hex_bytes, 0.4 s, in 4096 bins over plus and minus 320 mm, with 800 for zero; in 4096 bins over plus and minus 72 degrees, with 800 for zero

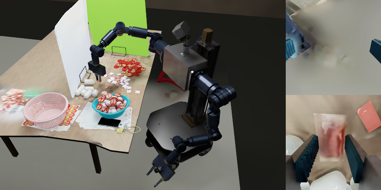R -380 1208 1592, 1 100 0, 80 0 -60, 31. L 62 1464 807, -63 69 -36, -49 1 87, 92. Base. Head -52 41. Camera 1266, 0 66 76, 100 0 0

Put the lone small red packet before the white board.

B724678907FF80AD3BBC6800800800800800800010800800806800800
